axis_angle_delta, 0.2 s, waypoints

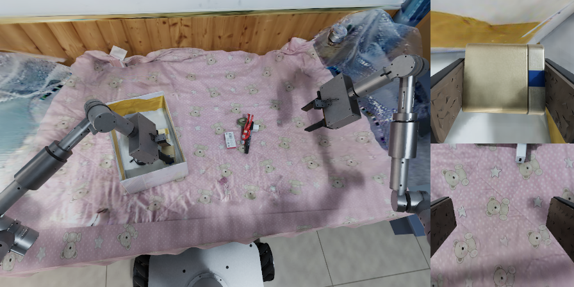R 537 -373 188, 4 41 -91, 100 -10 0, 74. L 473 126 85, -11 -53 -84, -97 -13 21, 52. Camera 153 27 872, 40 -9 -91, -7 -100 6

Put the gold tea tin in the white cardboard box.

right position: 0.0 0.0 0.0; gripper: 7.4
left position: 0.0 0.0 -1.3; rotation: 0.58 -0.64 0.51 0.4; gripper: 4.7
